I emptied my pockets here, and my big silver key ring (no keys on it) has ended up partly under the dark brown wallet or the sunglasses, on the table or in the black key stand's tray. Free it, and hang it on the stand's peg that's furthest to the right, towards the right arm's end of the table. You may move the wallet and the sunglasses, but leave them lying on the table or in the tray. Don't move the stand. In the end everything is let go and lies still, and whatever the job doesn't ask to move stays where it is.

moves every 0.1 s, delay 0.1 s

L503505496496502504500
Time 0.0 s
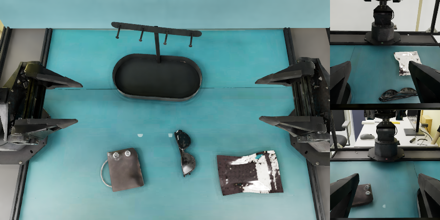C573 R540597281400499504504498600065 L456598280600500500500499400065

L506510491492503507500
L511519483486505513500
L515523478481506517500
L514528475479505521489
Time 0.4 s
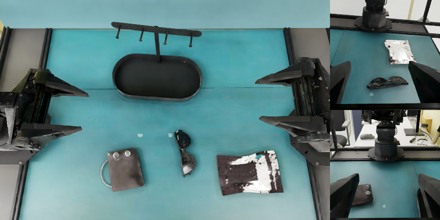C573 R540597281400499504504498600065 L458606275599514493496483401065

L513528475480504522489
L510529475481501523488
L508529475481499523493
L505529476482497524490
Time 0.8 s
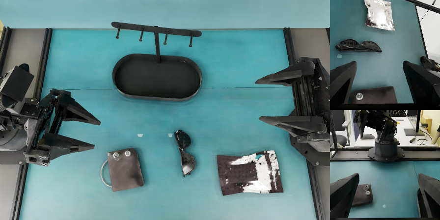C573 R540597281400499504504498600065 L461618267590540484502458409049

L503529476485495524493
L500530478489494524490
L499530479492493524493
L496530482493490524489
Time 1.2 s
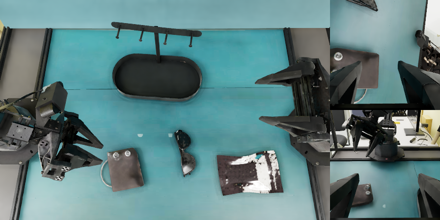C573 R540597281400499504504498600065 L460632258574564481526446420037

L494530483493488524492
L492528484496486523491
L491528486498484523494
L489526487501482521500
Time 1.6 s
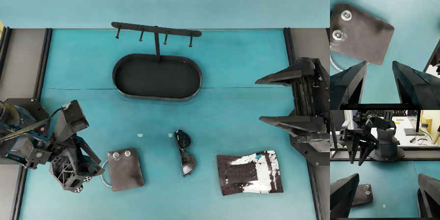C573 R540597281400499504504498600065 L457645253553584487557454432025

L489525490503480520500
L488523492506479518500
L487522495508477516500
L487519497511476512500
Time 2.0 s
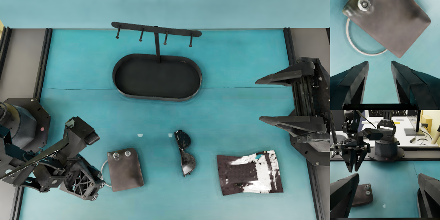C573 R540597281400499504504498600065 L451655250531595504583475451024

L488517498514476510500
L491512499514480506500
L493508500512484503500
L496503500509489501500
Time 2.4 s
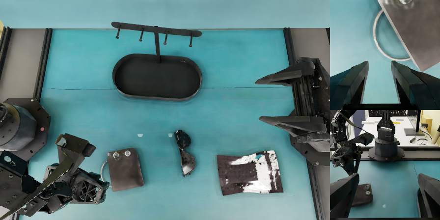C573 R540597281400499504504498600065 L446662249517595525596490472024

L499499501506493500500
L501497501503496499500
L502495501502498498500
L503495501
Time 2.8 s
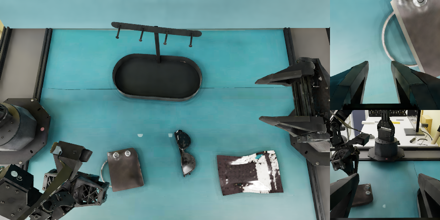C573 R540597281400499504504498600065 L445663249514594531597493478024

L502495501
L503495501
L503495500
L502496500
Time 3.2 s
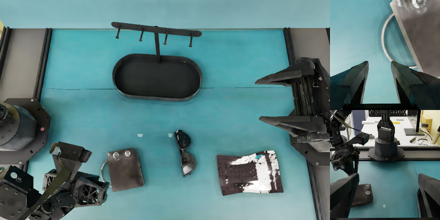C573 R540597281400499504504498600065 L445663249515594532597492478024

L501497500
L500498500
hold
hold
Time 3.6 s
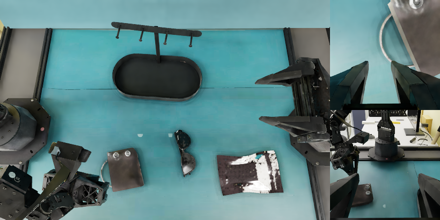C573 R540597281400499504504498600065 L446662249516593532597491478024

hold
L501506503
L501512506
L501521511
L502526514500499502500
L501525514
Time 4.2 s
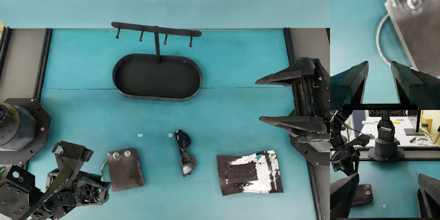C573 R540597281400499504504498600065 L447667250517594531597490477024

L501522512
L499516509
L499512508
L498508507
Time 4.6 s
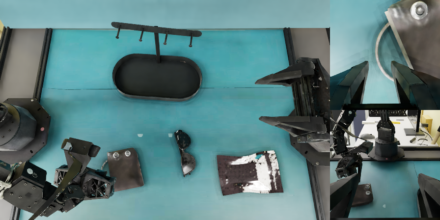C573 R540597281400499504504498600065 L448671252516594530597490478024

L497507506
L497505505
L496505505
L496504505
L496504505
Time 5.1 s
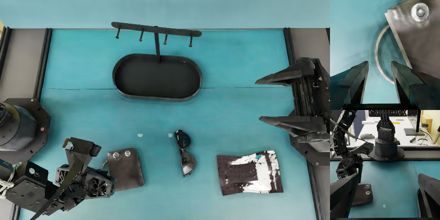C573 R540597281400499504504498600065 L448672253516594531597491478024

L498504504
L499502502
hold
hold
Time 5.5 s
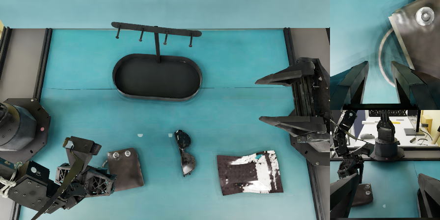C573 R540597281400499504504498600065 L448673254515594531597492478024

L499502501
hold
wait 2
L502506502500501500476
L502507503500500500476
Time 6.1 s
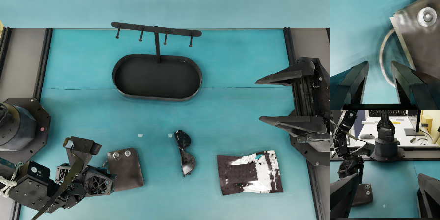C573 R540597281400499504504498600065 L448674254515594531597492478012

L501505502500500500489
L500503501
L500503502
L499503502
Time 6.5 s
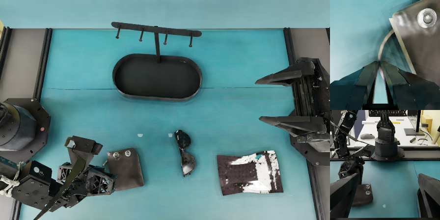C573 R540597281400499504504498600065 L448674254516594531597491478004

L499502501
L499502501
L499502501
L499502501
L500500500
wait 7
L499497500500500504497
L499493500501500508497
L499488500502499515497
L500484498502499519497
L498481498502499521497
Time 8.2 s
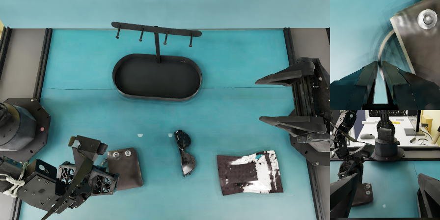C573 R540597281400499504504498600065 L447671255501594534597508477004

L495480499502499522497
L485484499501499515497
L475489500501499509497
L470491500500500505498
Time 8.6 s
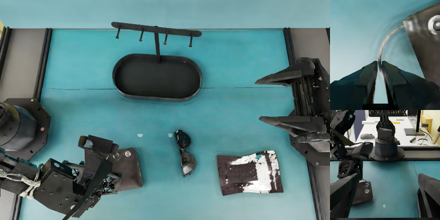C573 R540597281400499504504498600065 L444667256482591537594527480004

L466491501500501504498
L470492500500502503498
L477493500
L486495499
